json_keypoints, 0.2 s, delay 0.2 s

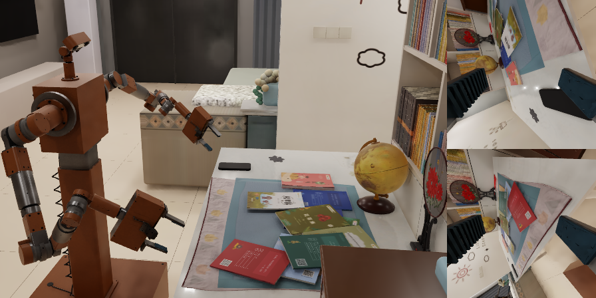R 516 -539 161, 79 29 -54, -51 -18 -84, 88. L 518 305 166, 73 -42 -54, -47 27 -84, 88. Base. Head 0 52. Camera 820 -1723 877, -12 93 -34, 99 13 0
{"right": {"points": [421.8, -573.4, 226.0, 543.9, -528.9, 205.9, 488.6, -548.7, 115.3]}, "left": {"points": [430.3, 354.9, 230.9, 492.8, 319.2, 120.8, 543.2, 290.1, 211.8]}, "base": [0.0, 0.0, 0.000], "head": [0.000, 0.907]}

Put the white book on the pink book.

{"right": {"points": [421.9, -573.3, 225.6, 544.0, -528.7, 205.6, 488.7, -548.4, 115.0]}, "left": {"points": [430.2, 355.0, 230.7, 492.9, 319.2, 120.7, 543.1, 290.2, 211.9]}, "base": [18.9, -0.7, 0.000], "head": [0.000, 0.905]}
